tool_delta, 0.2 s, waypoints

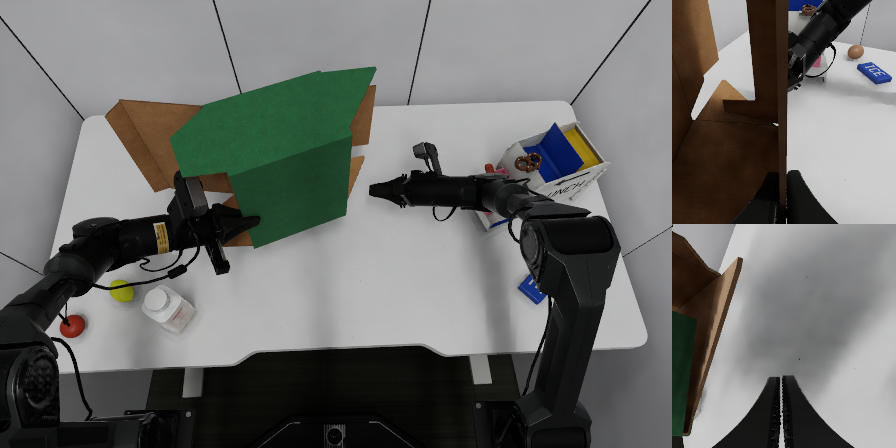R 83 789 444, -89 39 23, 45 80 39, 0. L -135 660 317, 86 37 35, 39 -3 -92, 2. Camera 880, 0 91 42, 100 0 0

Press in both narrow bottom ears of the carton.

R497502501500499501500 L507495496503499501498
